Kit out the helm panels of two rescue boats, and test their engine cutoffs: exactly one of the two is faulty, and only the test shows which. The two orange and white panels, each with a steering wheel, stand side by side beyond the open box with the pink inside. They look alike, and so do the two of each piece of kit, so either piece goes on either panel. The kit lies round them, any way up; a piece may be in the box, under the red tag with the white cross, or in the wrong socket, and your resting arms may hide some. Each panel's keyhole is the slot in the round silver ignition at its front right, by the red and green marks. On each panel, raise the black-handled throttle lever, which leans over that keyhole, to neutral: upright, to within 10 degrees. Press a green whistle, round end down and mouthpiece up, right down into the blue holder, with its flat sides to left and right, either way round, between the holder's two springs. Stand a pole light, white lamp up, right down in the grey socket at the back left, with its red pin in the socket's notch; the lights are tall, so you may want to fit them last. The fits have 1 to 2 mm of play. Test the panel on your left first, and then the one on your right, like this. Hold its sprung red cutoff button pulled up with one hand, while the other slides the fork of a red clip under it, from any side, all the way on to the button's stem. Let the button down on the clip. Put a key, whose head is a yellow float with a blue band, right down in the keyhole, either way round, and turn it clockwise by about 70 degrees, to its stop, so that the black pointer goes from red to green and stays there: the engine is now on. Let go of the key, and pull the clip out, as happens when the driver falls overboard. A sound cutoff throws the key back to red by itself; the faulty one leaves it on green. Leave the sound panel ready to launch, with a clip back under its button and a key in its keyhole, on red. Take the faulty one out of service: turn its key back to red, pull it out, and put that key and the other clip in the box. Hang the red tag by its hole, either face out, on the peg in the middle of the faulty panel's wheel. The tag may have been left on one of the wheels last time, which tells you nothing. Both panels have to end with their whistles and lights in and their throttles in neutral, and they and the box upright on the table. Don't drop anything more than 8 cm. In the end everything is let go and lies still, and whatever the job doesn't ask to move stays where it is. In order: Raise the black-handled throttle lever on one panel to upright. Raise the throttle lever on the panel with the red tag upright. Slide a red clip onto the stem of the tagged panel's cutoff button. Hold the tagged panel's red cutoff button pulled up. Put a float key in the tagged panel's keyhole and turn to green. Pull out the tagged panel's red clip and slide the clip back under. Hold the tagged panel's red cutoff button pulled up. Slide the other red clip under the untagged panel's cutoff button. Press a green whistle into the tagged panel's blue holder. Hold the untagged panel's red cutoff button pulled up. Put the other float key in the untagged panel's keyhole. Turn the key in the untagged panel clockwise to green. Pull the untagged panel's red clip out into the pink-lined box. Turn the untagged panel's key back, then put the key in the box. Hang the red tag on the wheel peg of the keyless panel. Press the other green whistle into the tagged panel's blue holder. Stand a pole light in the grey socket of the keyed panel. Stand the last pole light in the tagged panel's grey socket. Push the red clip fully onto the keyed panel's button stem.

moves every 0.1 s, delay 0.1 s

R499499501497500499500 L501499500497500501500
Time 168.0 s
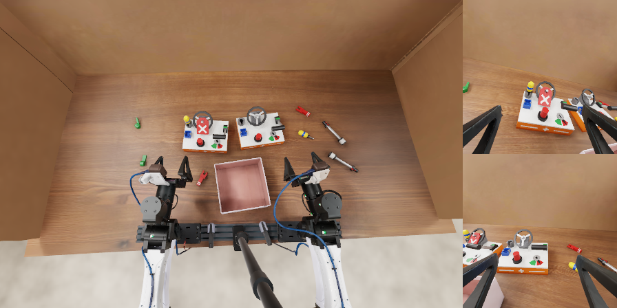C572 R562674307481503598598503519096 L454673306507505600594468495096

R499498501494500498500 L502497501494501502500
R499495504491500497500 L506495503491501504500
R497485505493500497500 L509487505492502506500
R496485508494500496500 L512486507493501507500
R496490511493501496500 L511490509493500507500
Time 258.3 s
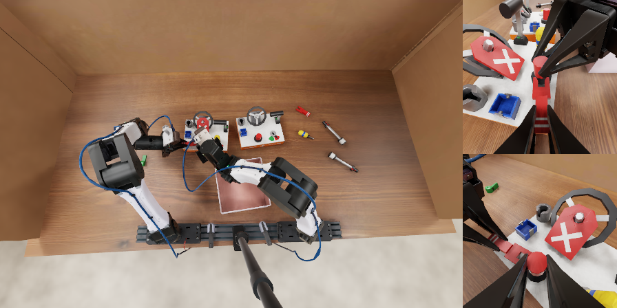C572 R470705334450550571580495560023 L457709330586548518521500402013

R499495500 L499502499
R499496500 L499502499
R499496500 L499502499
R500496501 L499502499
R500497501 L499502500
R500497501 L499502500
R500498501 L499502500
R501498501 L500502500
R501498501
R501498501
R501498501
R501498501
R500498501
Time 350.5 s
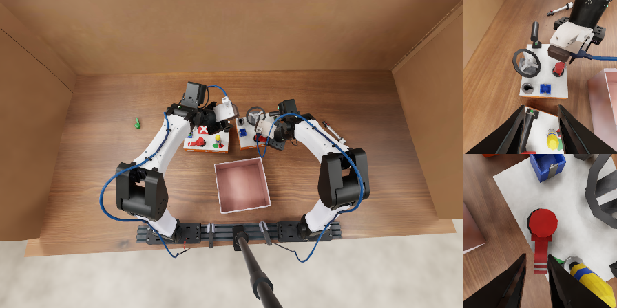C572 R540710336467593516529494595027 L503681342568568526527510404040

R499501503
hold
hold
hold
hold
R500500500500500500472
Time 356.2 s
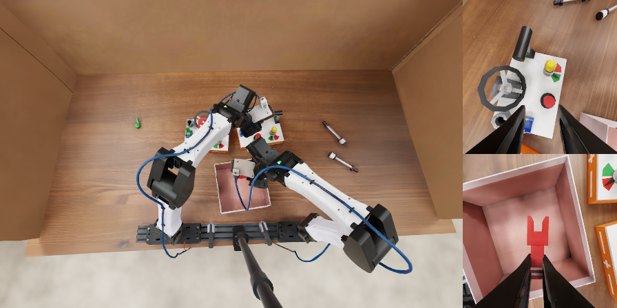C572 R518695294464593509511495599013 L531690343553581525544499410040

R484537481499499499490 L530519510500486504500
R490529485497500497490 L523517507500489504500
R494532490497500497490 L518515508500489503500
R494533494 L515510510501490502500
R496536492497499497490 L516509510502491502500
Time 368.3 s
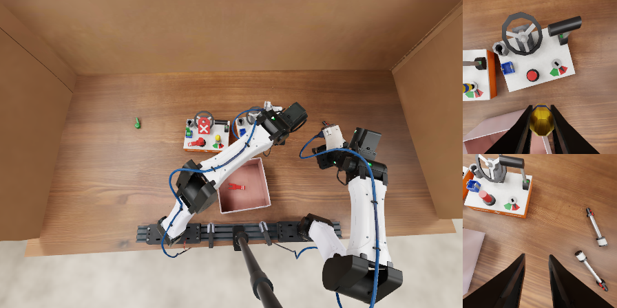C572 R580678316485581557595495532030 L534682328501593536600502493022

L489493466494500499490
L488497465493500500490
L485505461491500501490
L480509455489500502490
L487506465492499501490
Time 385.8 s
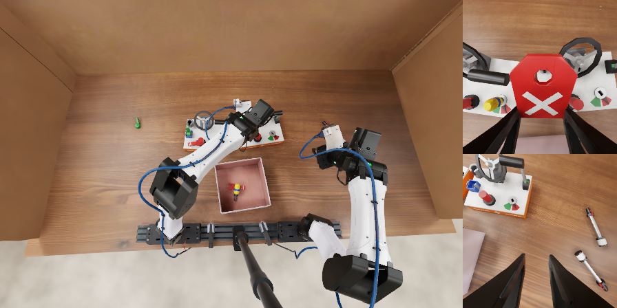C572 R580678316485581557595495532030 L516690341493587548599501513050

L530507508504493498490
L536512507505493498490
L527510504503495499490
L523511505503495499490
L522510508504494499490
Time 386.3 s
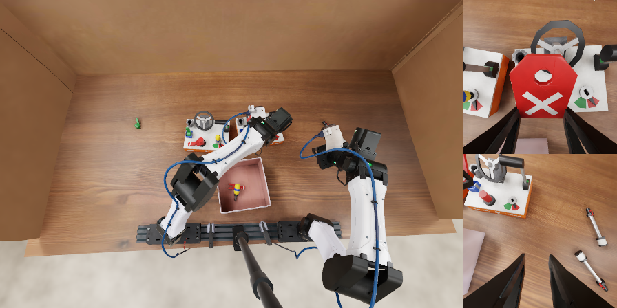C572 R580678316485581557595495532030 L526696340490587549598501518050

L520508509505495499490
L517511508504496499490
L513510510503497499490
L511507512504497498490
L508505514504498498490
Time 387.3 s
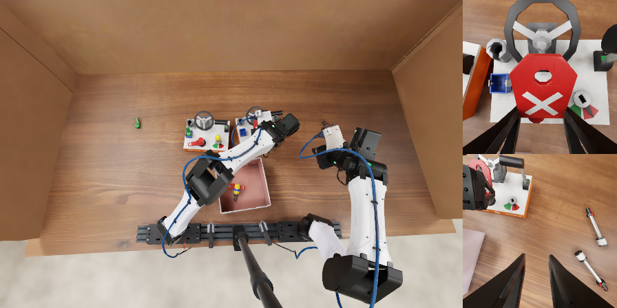C572 R580678316485581557595495532030 L533705342487586550598501522050

L498502517503499499490
L496503516
L496503514
L497502513
L497502513
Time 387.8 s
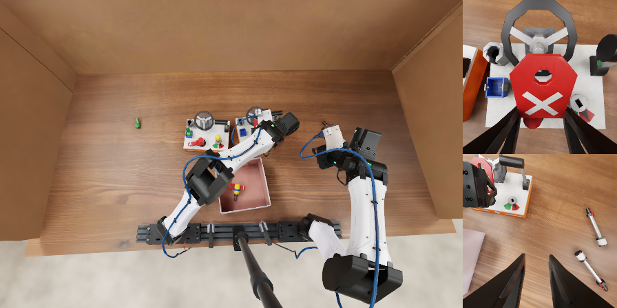C572 R580678316485581557595495532030 L533705344489585551597499523050

L497502512
L497502512
L497502510
L499502506
L502497504
L504493502
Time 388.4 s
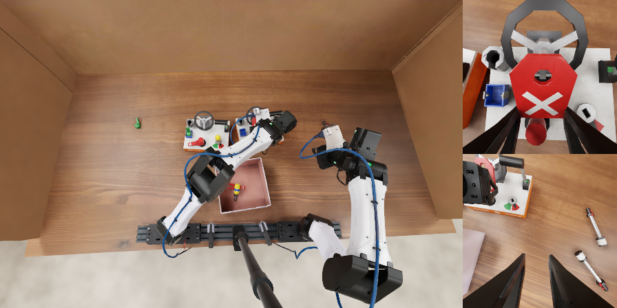C572 R580678316485581557595495532030 L532708346487585551597501523050

L503493501
L501496500
L501496500
L501496499
L501496499
L501496500
L501496500
L501496500
L501496500
L501497500
L501497500
L500497500
L500497500
L500497500
L500497500
L500497500
L500498500
L500498500
L500498500
hold
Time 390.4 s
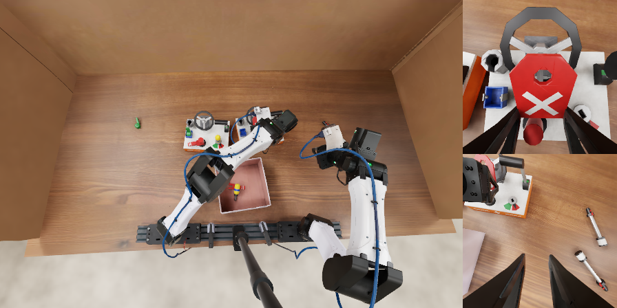C572 R580678316485581557595495532030 L532706347488585552597500523050

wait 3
L499501501
L499502503
L499504504
L499505505
L498506506
L498507506
L497508506
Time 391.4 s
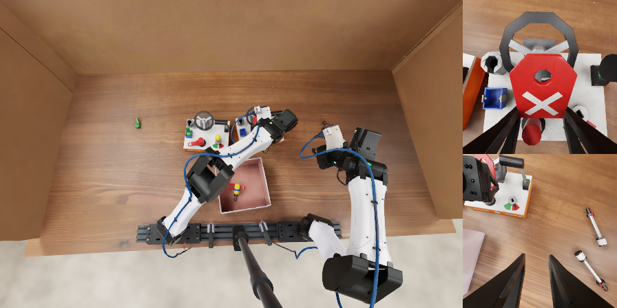C572 R580678316485581557595495532030 L533706348489584553597499523050

L497509506
L497510506
L497512506
L497513505
L497514505
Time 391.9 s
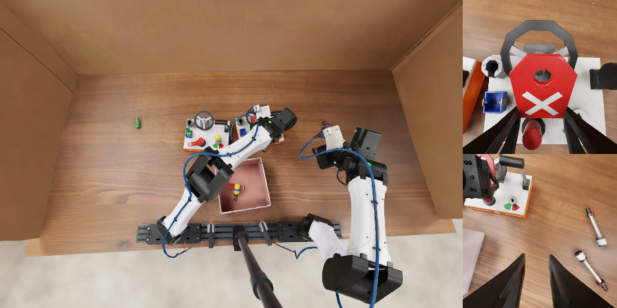C572 R580678316485581557595495532030 L532705349489584554597498523050

L497515505
L497517505
L497517504
L497518502
L497518502497500502490
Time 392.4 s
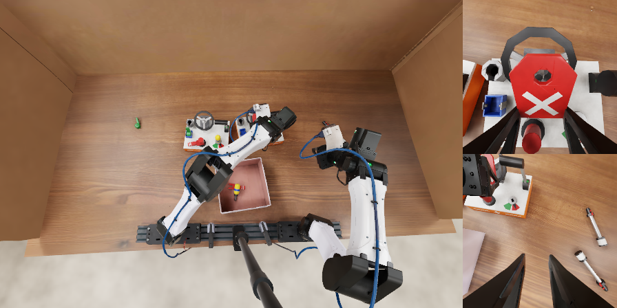C572 R580678316485581557595495532030 L532705350489583554597497523050

L497518502497500502490
L497518502497500502490
L497518502497500502490
L498518501497500502490
L499515499498501502490
L500509498
L501505498
L500506498
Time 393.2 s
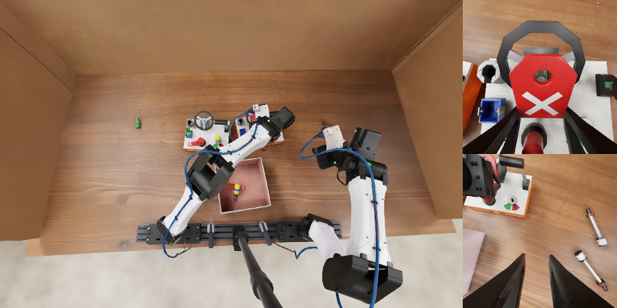C572 R580678316485581557595495532030 L532708351488584554597499523050

L500506497
L499506497
L499506497
L499506497
L499506497
L499506497
L499506497
L499505497
L503496495500501499490
L507487494501502498490
L506488493
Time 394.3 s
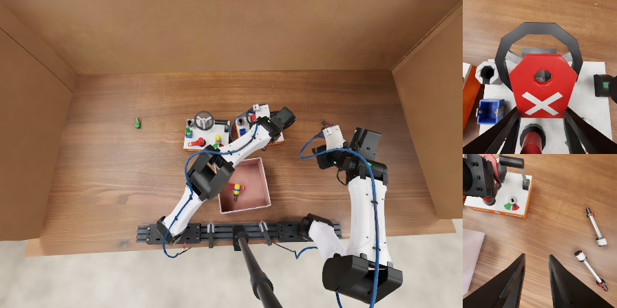C572 R580678316485581557595495532030 L532708351489583554597498523050

L503489494500501499490
L500491494
L499493494499500499490
L498495494498500500490
L497496495
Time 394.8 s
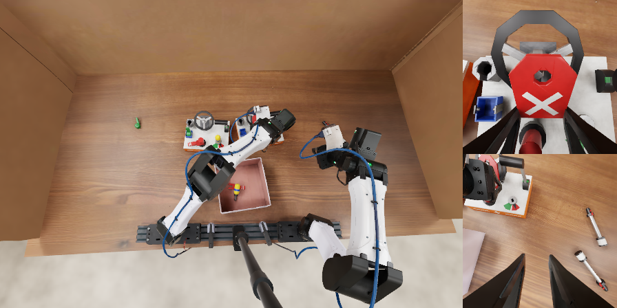C572 R580678316485581557595495532030 L532709350489584554598499522050

L497496495
L498496495
L498494496
L498494497
L498494497
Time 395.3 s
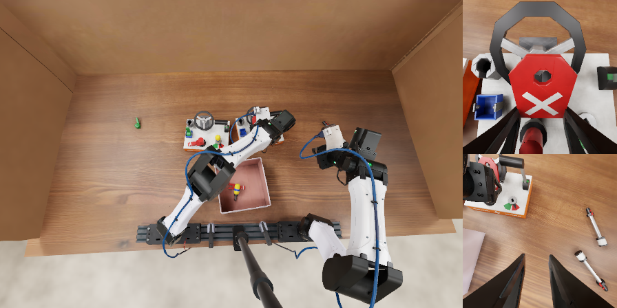C572 R580678316485581557595495532030 L532710349489584553598500521050

L498494497
L499493498
L499493499
L499492500
L499492501
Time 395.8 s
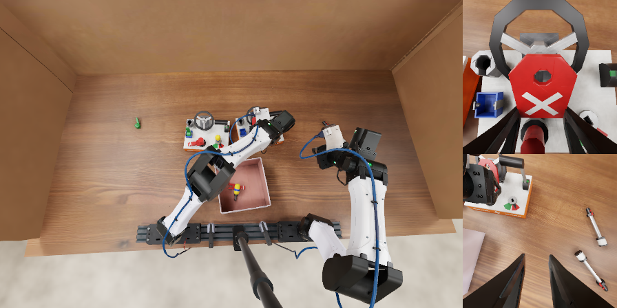C572 R580678316485581557595495532030 L532710348489585552598500521050

L500492502
L500491503
L500491503
L500491503
L500492503
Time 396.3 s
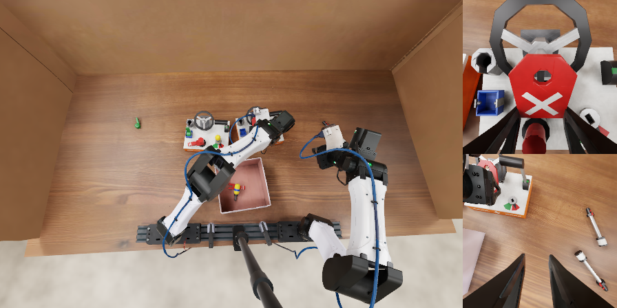C572 R580678316485581557595495532030 L532710348489585551598500521050

L500494503
L500498502
L500499502
L500499502
L500499502
L500499502
hold
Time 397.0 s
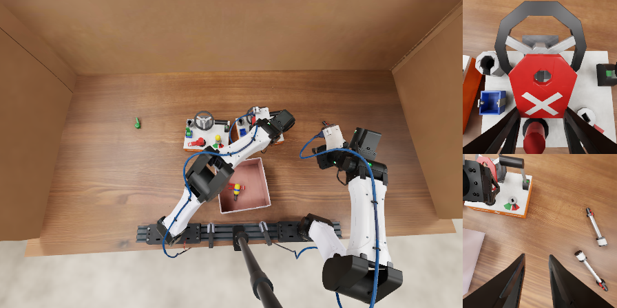C572 R580678316485581557595495532030 L532709348489585552598499521050

hold
hold
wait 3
L499503502499500500490
L497506503499500501490
L496509504
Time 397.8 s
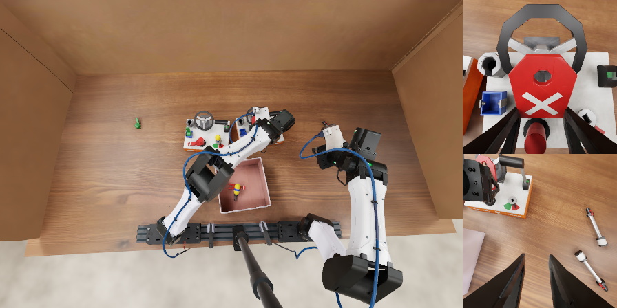C572 R580678316485581557595495532030 L531708349489584552598500522050

L496510503499500501490
L498509502
L500509500
L501508499
L502506500
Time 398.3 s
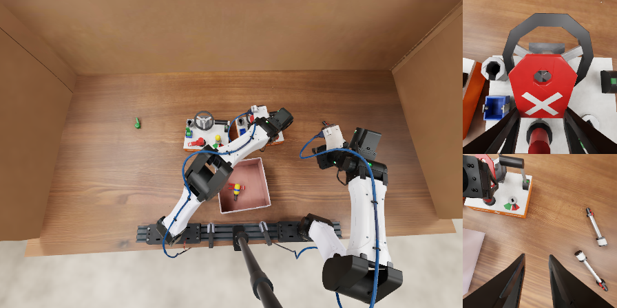C572 R580678316485581557595495532030 L530708350488584553597499523050

L502506500
L502505500499501500490
L501507499
L501508500
L501508500
L501508501
L502509501499502500490
L502509502
L502510501
L501510499498502501490
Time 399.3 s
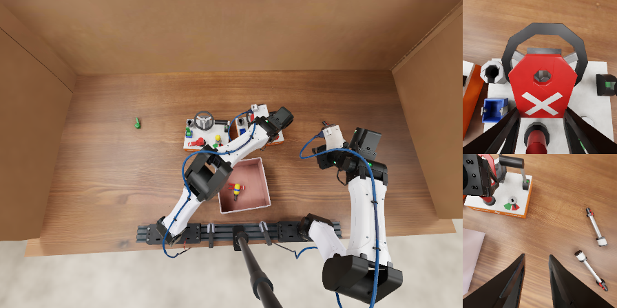C572 R580678316485581557595495532030 L531707351489584554597497523050

L501510498498502501490
L501510498498502501490
L501510498498502501490
L501510498498502502490
L500511497498502502490
L500510497
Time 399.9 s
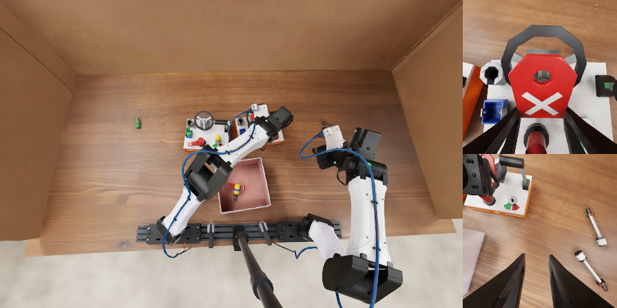C572 R580678316485581557595495532030 L531707351490583554597497523050

L500510497
L499509497
L499509497
L499508497
L499508497
L499508497
L499508497
L499508497
L499508497
L499508497
L499508497
L499508497
L499507497
L500508496
L501508495
L500507495
L500506496
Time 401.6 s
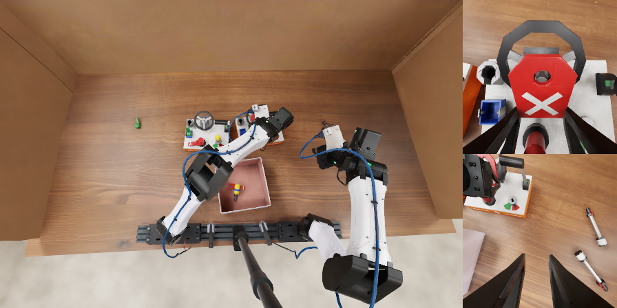C572 R580678316485581557595495532030 L531708351490583554598498521050

L500505497498500500490
L500502497
L501498496
L501497495498500499490
L501498495
L501498494
L502498493
L501498493
L501498494
L500498494
L500498494
L500498494
L500498495
L500498496
L501498496
L501498496
L501498496
L501498496
L501498496
L501498497
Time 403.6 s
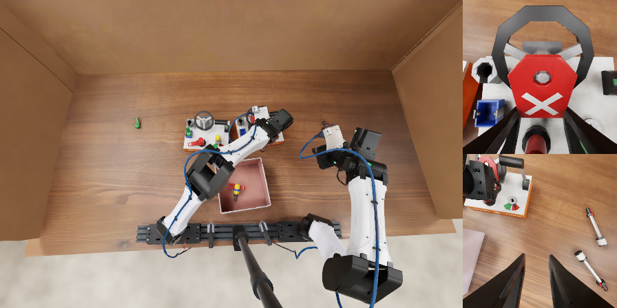C572 R580678316485581557595495532030 L531710351489584553598499522050

L501498498
L501498499
L501498499
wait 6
L498500504
L496502508
L497503509500501499490
L498504509
L500504507
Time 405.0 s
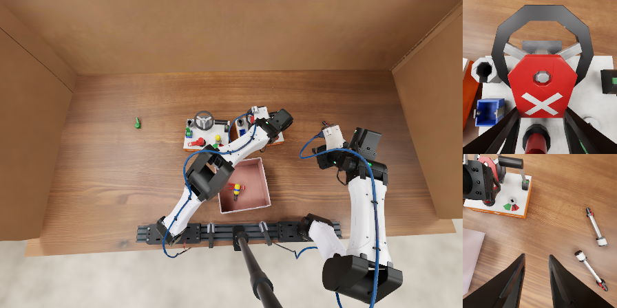C572 R580678316485581557595495532030 L531710350489585552598499522050

L500504506
L500504506
L501504506
L501504505500502499525
L501504505500502499525
L504485501501502498521
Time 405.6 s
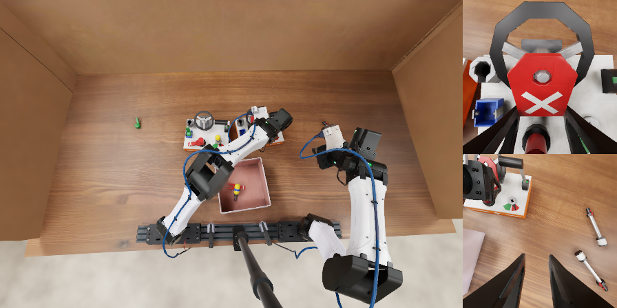C572 R580678316485581557595495532030 L532713348492587548598497520073

L507459506507500498500
L500450504508499499500
L497442506510498498500
L484429507511497497500
L471422506511496497500
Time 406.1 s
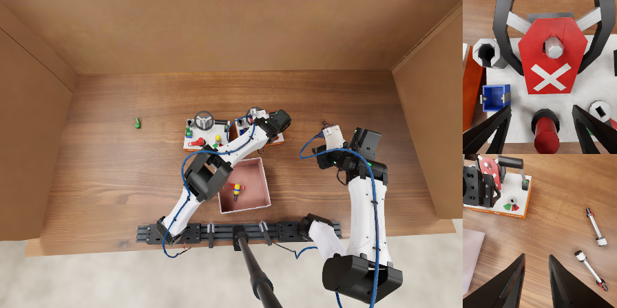C572 R580678316485581557595495532030 L529710344490590544598501519073

L457422505510496498500
L445428506509495500500
L444442508509495501500
L450453508508496501500
L454460507507497501500
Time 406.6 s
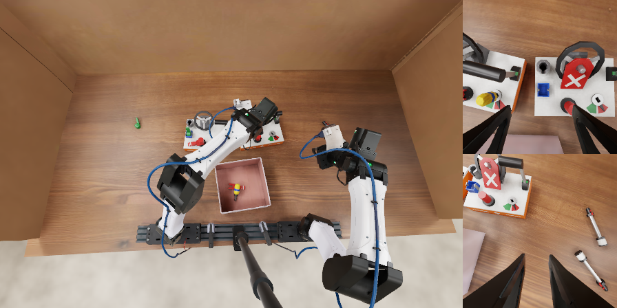C572 R580678316485581557595495532030 L511688342490588546597499524073

L466467507507498501500
L464470508507498502474
L460473508507498502474
L452473509507497502488
L462473510508497501500
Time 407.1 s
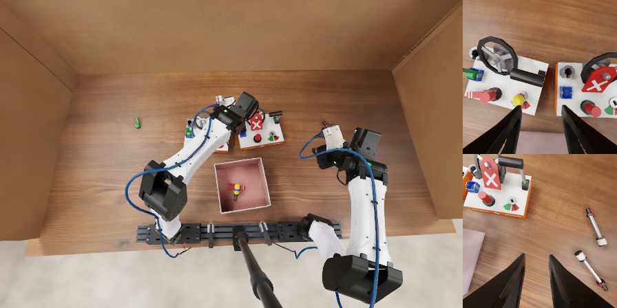C572 R580678316485581557595495532030 L498685342488589543596500526048

L464475512509498501500
L462479512509498501500
L453482512508497502500
L462480512509498502500
L463482512509498502500
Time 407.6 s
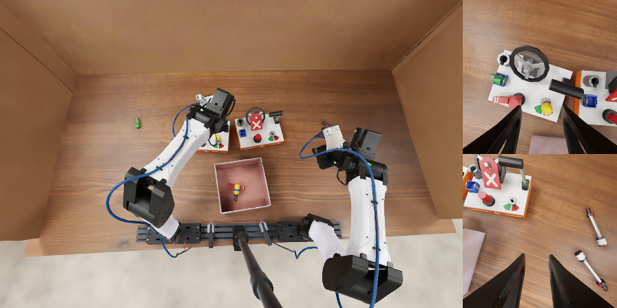C572 R580678316485581557595495532030 L482685343487589543595500530048

L462486513508499503500
L454490513507498503500
L463487512508498503500
L464488511508499503500
L463490513508499503500
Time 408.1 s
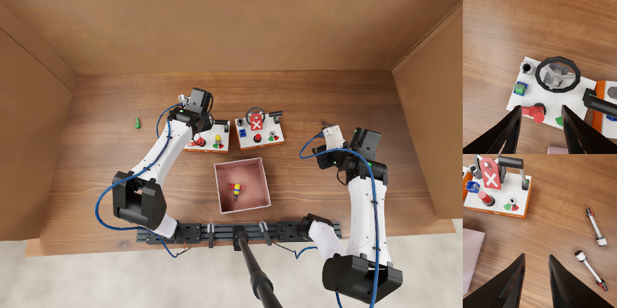C572 R580678316485581557595495532030 L469688345486589543595499532048

L455493514507498504500
L463491512507498504500
L465492512507499504500
L463495513507499504500
L456498514507498504500
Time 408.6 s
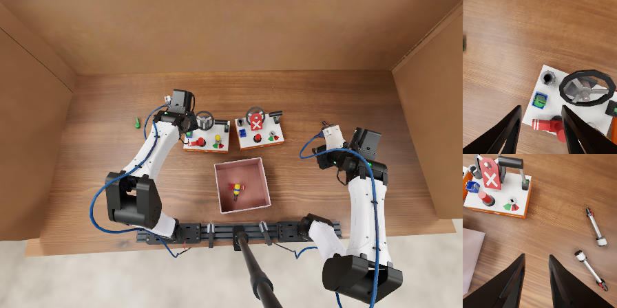C572 R580678316485581557595495532030 L456693347486589543594498534048

L463495512506498505500
L465499512505499505500
L463503513505499505500
L456510513503498505500
L464508510502498505500
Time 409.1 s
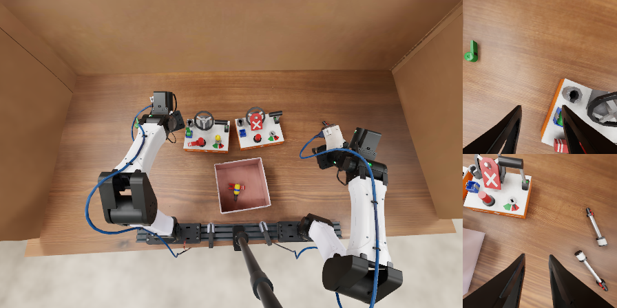C572 R580678316485581557595495532030 L442696350485587546593497537048

L465508511502498505500
L463507513503498505500
L455511513503498505500
L463507511503498505500
L463506511503499505500
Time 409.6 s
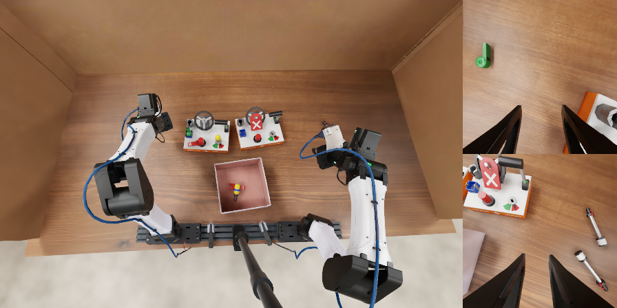C572 R580678316485581557595495532030 L428704352483588545592497539048

L462507512503499505500
L454510513502498505500
L462504513503498506500
L461498517505498506500
L460492522507498507500
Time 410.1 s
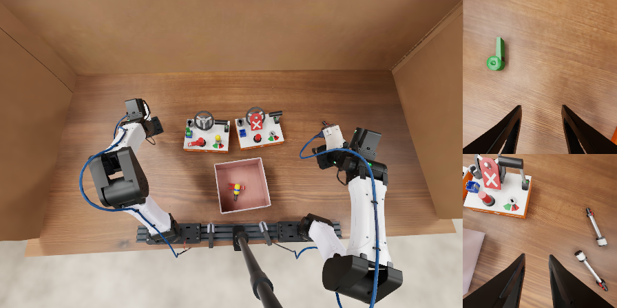C572 R580678316485581557595495532030 L416714351484590542591498541048

L457493522506497507500
L459492521506498507500
L467487521506498507500
L470484520506498507500
L472483520506498507500
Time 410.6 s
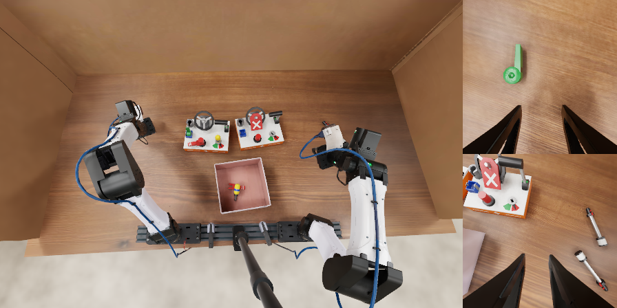C572 R580678316485581557595495532030 L407719353483590541590498542048

L472484519506498507500
L473485517506498507500
L474484517506498507500
L474483518506498507500
L474483519506498507500
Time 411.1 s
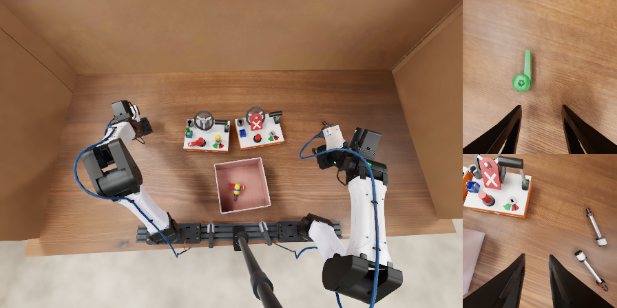C572 R580678316485581557595495532030 L404720353483590541590498543048

L475483518506498507500
L478482517506498507500
L480481516506498507500
L481480516506498507500
L481480517506498507500
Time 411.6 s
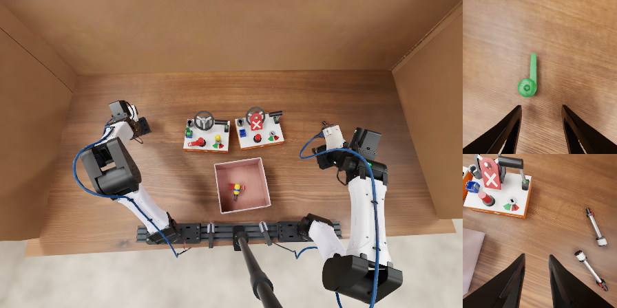C572 R580678316485581557595495532030 L402721354483590541590497543048

L481480516506498507500
L481480516506498507500
L484484512504497506500
L489491506502498505500
L493496502501498504500
L496499500
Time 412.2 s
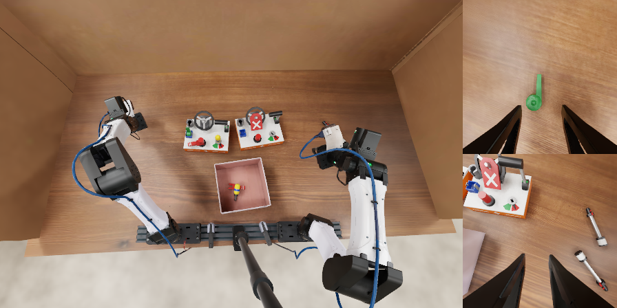C572 R580678316485581557595495532030 L398716358479586546590499543048

L498500499
hold
hold
hold
hold
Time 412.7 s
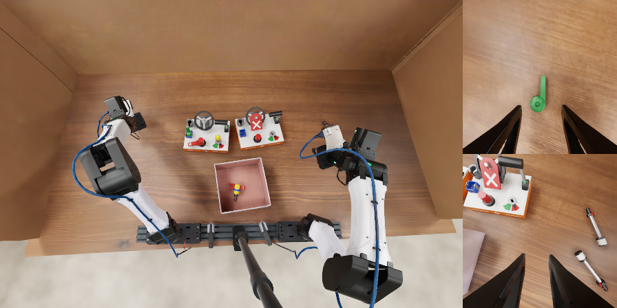C572 R580678316485581557595495532030 L397716358477586545590501544048

R487497500497500502500 L498507500500501499500
R475495500494500505500 L494513501
R464489501492501507500 L495517501
R461484505492503507500 L497518500
R461483505491505508500 L500514502
R461483505490506508505 L501510502
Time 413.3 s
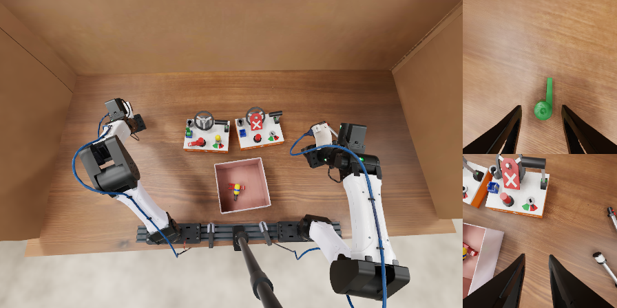C572 R568676315478585548594505535030 L395720358476586545589502545048

R461483505490507508505 L501509501
R460483505491506508500 L502508501
R474488504494506505500 L502507500
R474488504493506505500 L502506500
R468486503492505506500 L502504500
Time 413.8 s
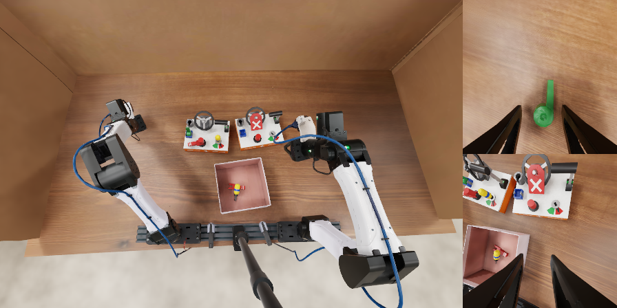C572 R553671316471588538594518531035 L394722359476586545589502545048

R459484504491504507500 L502504500
R472488503494504506500 L502504500
R471488503493504506500 L502504500
R465487502492504507500 L502503500
R454485503491503509500 L502501500
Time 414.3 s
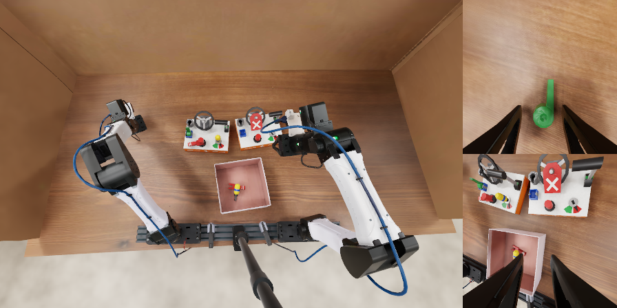C572 R541667316467590530593526525035 L394723359476586545590502544048

R467489501493503507500 L501500501
R467490500492503507500
R462489500491503508500
R453487500490502509500
R466491499492502507500
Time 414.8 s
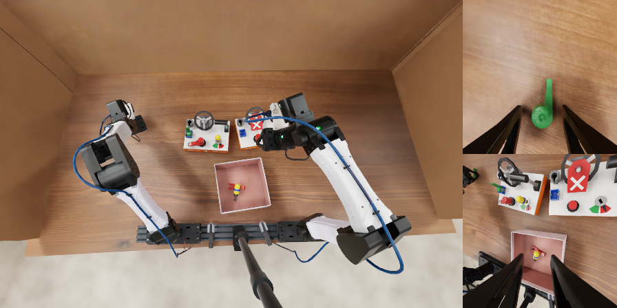C572 R525663317459589521591537520035 L395723359478586545590500544048

R466492499491502507500 L500500500500501500460
R461491499491502508500 L500500500500501500460
R452491499489501509500 L500500500500500500473
R449494498488502510500 L500500500500500500479
R449495499488502510500 L500499500500500500479
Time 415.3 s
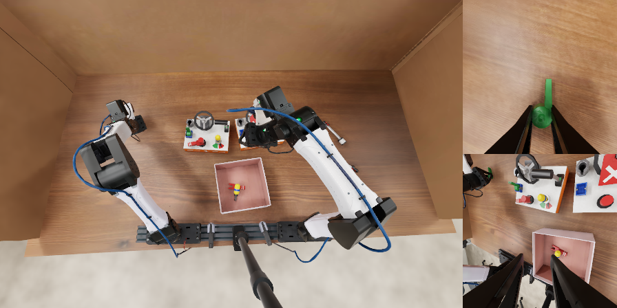C572 R513661317453587512588546514035 L395723359478586545590500543022

R449496498488502510500 L500500500500500500479
R452497499489502509500 L501491500
R455498498490502509500 L503483499501501500490
R469498498493502506500 L515477493503505496490
R482498498495501504500 L526470488506510493490
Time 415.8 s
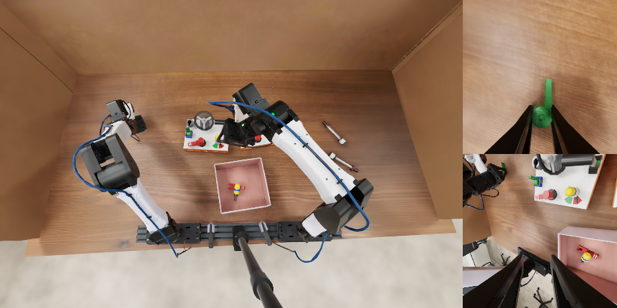C572 R496662317445583503583555505035 L395723359479587545590500543022

R490497499498500503500 L525471487506509494490
R491497500 L530473483506511493490
R492497500 L535477479505512491490
R493498500 L537478477505513490490
R494498500 L539473477506513490490
